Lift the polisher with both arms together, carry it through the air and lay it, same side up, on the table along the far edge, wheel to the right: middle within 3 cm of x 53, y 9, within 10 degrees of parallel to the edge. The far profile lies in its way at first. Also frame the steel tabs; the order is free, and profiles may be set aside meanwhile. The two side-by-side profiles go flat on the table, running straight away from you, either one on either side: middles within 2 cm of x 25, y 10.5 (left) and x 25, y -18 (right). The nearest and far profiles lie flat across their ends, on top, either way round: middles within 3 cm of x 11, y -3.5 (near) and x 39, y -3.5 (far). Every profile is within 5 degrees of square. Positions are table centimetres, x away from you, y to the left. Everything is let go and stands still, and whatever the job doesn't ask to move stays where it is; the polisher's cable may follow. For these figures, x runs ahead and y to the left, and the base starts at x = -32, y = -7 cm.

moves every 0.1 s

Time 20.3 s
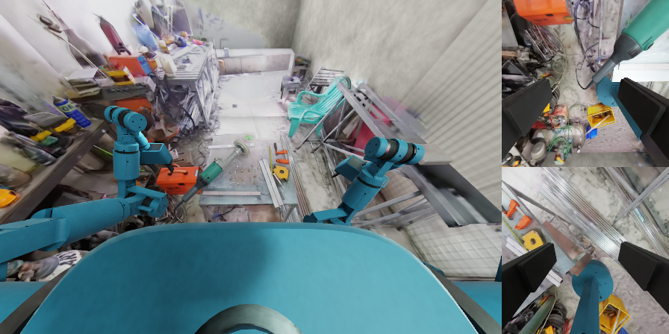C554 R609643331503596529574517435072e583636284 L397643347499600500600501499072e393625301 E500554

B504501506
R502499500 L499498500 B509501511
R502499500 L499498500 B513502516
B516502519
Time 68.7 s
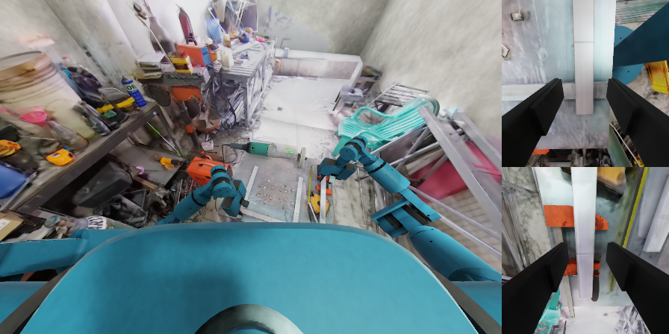C554 R604675354499600502404499529043e641618291 L486674314524597491470498405047e418639281 E500554

R501520500 L468467527
R501515499 L458470534
R501508499499500500460e494505498 L454471537e464482533
R500502500499500500460e494504500 L454471537e462478534
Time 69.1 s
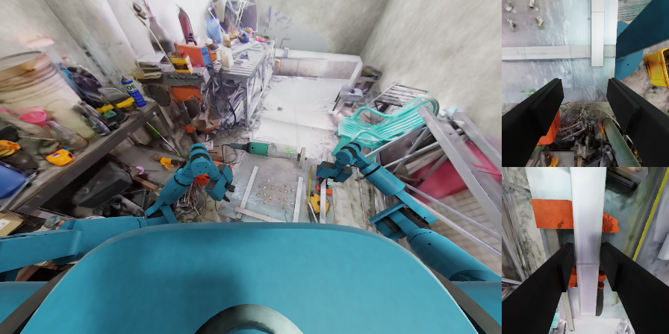C554 R604680354499600501404499529028e639620290 L469661327524596490470498405047e409633293 E500554

R498493501500500500469 L456474535
R499486500500500500474 L464477529
R500484500500500500474 L475484520
R500485500500500500474 L484490513
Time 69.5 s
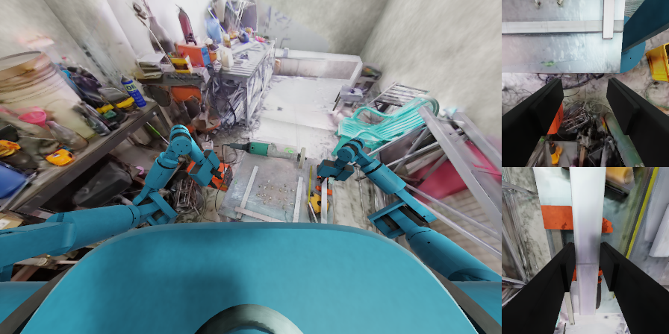C554 R604676354500600500404500529026e639620291 L456652338525597491470499405047e400626301 E500554

R500492501 L493495506
R500498501 L498498502
hold
hold
R499500499500496500490
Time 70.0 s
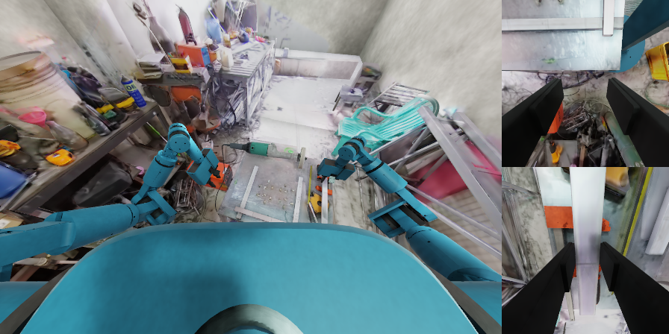C554 R604674354499600500404499527026e639619291 L454651339525597491470499405047e399626302 E500554

R497500498500491500490
R494500496500483500490
R491499494500476500490
R489499493500469500490
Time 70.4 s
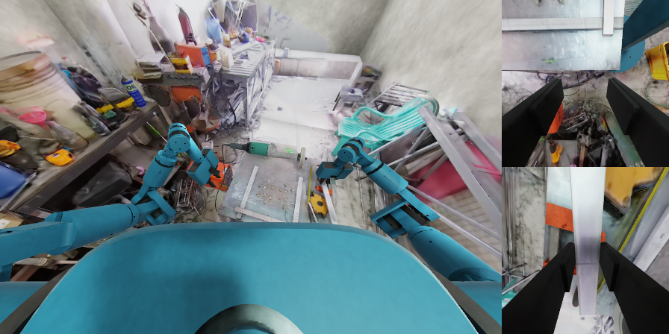C554 R601674352499600500400499497026e640618291 L454651339525597491470499405047e399626302 E500554

R488499492500465500490
R486499493500464500490e495503500
R484500495500465500490e492504502
R475500499500466500490
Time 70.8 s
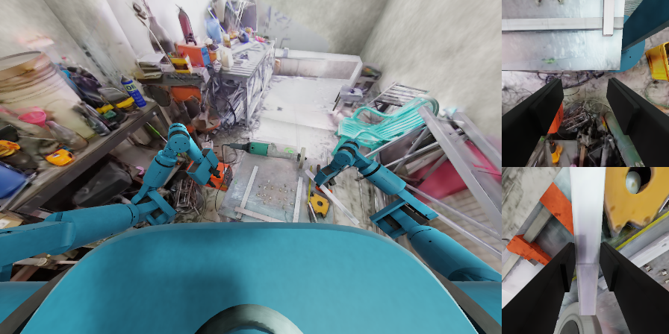C554 R594674349499600500417499444026e638618293 L454651339524597491470499405047e399626302 E500554

R471500502500466500490
R457500510500476500490
R445500517501486500490
R441499521501488500490e447501524
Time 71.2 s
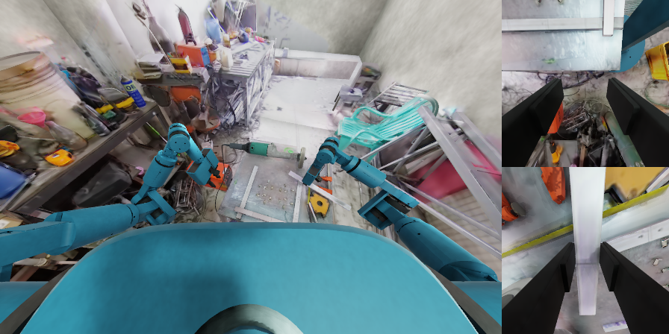C554 R574674354499600500440500420026e626616302 L454651339524597491470499405047e399626302 E500554

R442500523500489500490e442499523
R439500523500489501490
R441500523500489500490
R441499523500489500490
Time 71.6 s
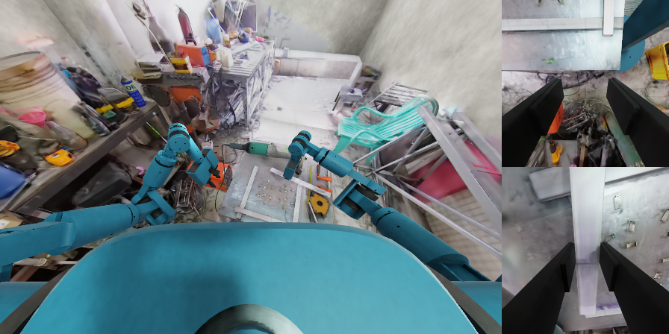C554 R549675364499600500454500411026e602612311 L454651339524597491470499405047e399626302 E500554

R442499523500490500490e436483514
R446500521500491500490e436483508
R450500518500491500490
R463502513500493500490
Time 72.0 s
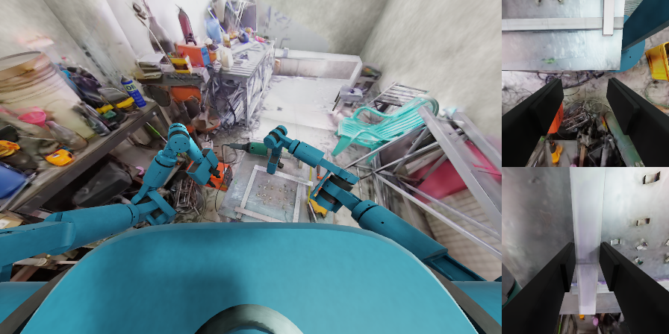C554 R527676372499600500467500405026e578604315 L454651339524597491470499405047e399626302 E500554

R476504508500495500490
R485508504
R493512502
R497513501
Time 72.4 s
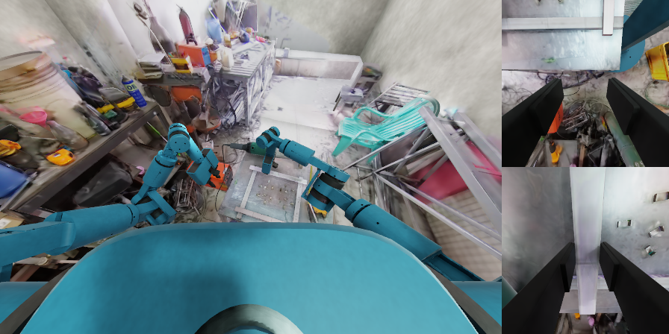C554 R522680375499600500471500404026e568600315 L454651339524597491470499405047e399626302 E500554

R499512500
R500506499500500500521
R500501499500500500521
R499500500500500500515
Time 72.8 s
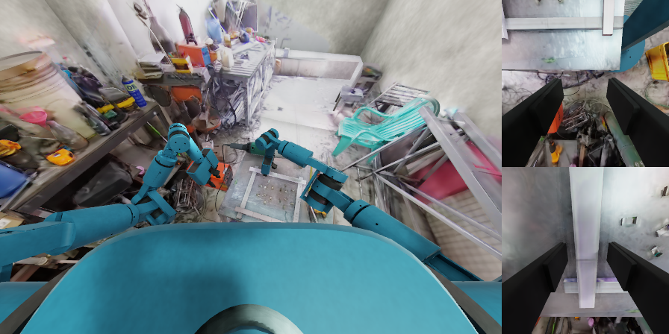C554 R522682374499600500471500404046e567600314 L454651339524597491470499405047e399626302 E500554

hold
hold
hold
R501492500
R500483500
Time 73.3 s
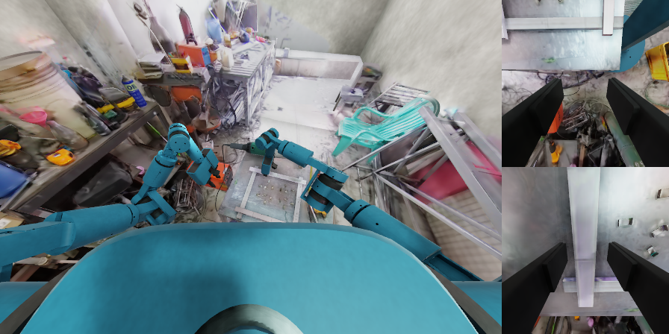C554 R522680374499600500471500404046e569601314 L454651339524597491470499405047e399626302 E500554

R510475491
R520469481
R533474471
R543479462
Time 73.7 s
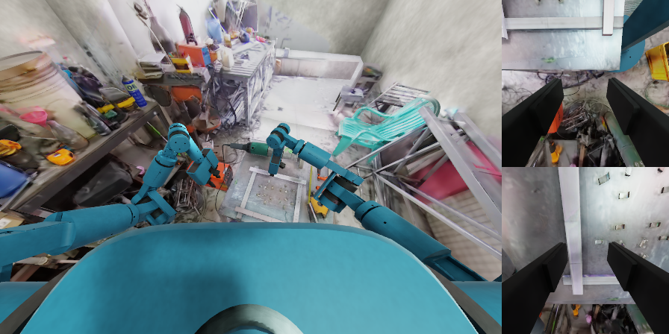C554 R532667364499600500471500404046e586607314 L454651339524597491470499405047e399626302 E500554

R547481459
R547481459
R545481459e533526477
R544480458e527525475
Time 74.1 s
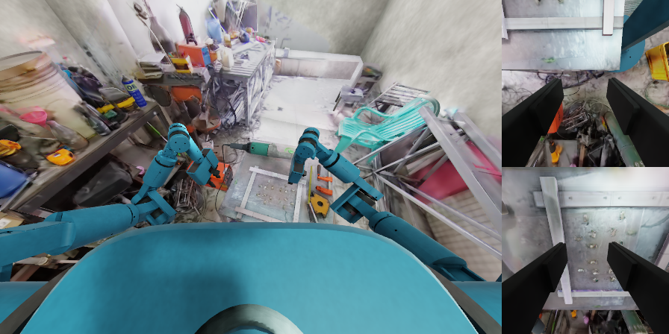C554 R553658346499600500471500404046e605618306 L454651339524597491470499405047e399626302 E500554

R538484463
R533484469
R523489478
R513493487
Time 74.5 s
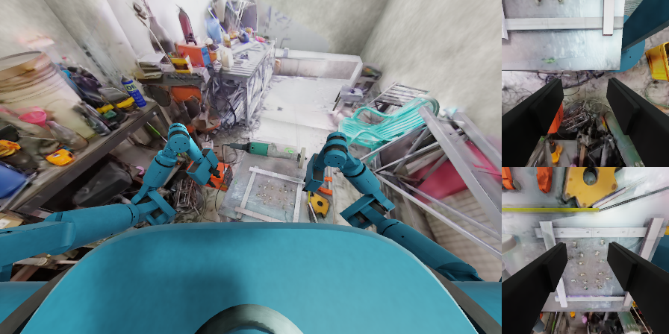C554 R566653334499600501471500404046e614623300 L454651339524597491470499405047e399626302 E500554

R507497494
R502499498e497502498
Re495502499
hold
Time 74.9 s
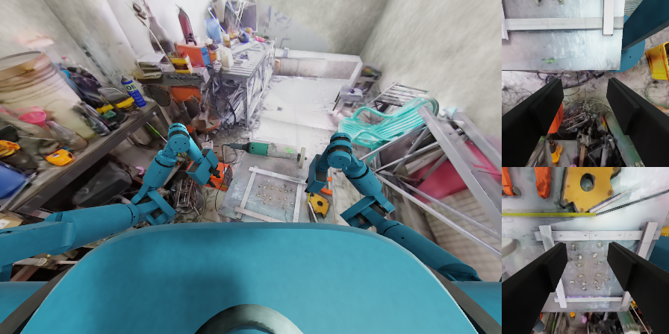C554 R567652333499600500470500404046e614624299 L454651339524597491470499405047e399626302 E500554

hold
hold
hold
hold
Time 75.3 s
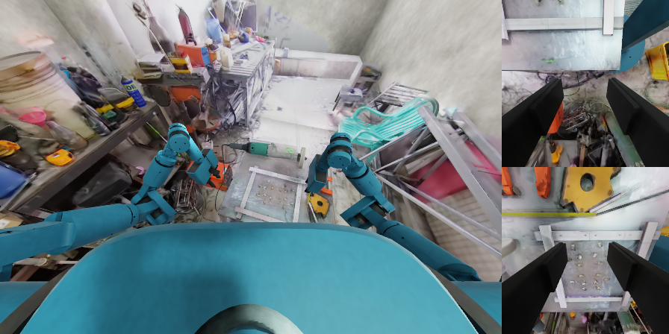C554 R567652333499600500470500404046e614624299 L454651339524597491470499405047e399626302 E500554

hold
hold
hold
hold
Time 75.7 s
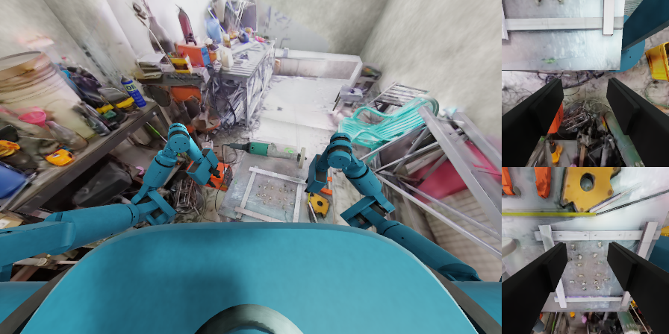C554 R567652333499600500470500404046e614624299 L454651339524597491470499405047e399626302 E500554

hold
hold
hold
hold
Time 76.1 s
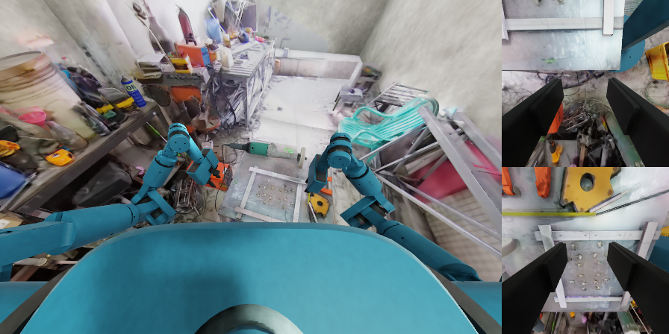C554 R567652333499600500471500404046e614624299 L454651339524597491470499405047e399626302 E500554

done
